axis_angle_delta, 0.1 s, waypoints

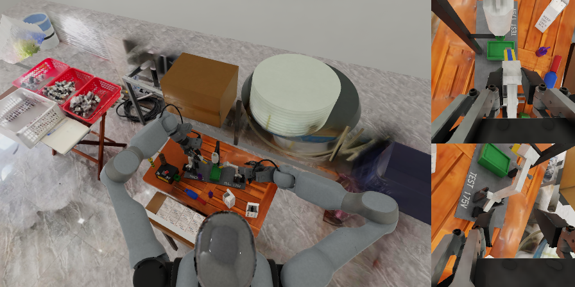R 550 -109 161, 52 48 -70, 79 5 61, 53. L 593 130 198, -11 -47 -88, -98 17 3, 24. Camera -110 4 1338, 57 3 -82, 3 -100 -2

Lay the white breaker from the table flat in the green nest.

right position: 0.7 -1.5 -0.6; rotation: -0.63 0.76 0.15 3.3; gripper: 5.4
left position: 1.2 -0.3 -0.8; rotation: 0.59 -0.78 0.18 0.7; gripper: 0.0
